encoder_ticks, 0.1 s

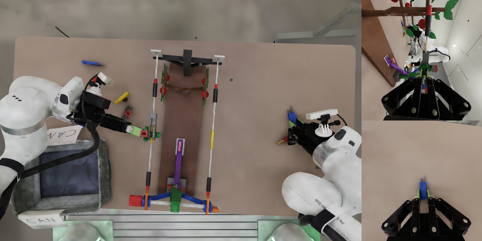R joints 51 -12 -42 -165 32 188 -38, 457 -379 16, 48 12 -87, 25 -97 1, 21. L joints 11 16 -13 -122 -75 79 51, 441 119 208, -35 -93 3, 0 4 100, 10. Camera 455 -8 852, 2 2 -100, -1 -100 -2
2625,1916,1569,167,2410,4185,1617,21,2168,2227,1905,660,1197,2942,2634,10

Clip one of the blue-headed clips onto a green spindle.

2568,1910,1627,165,2413,4173,1617,0,2168,2227,1905,660,1197,2942,2634,0
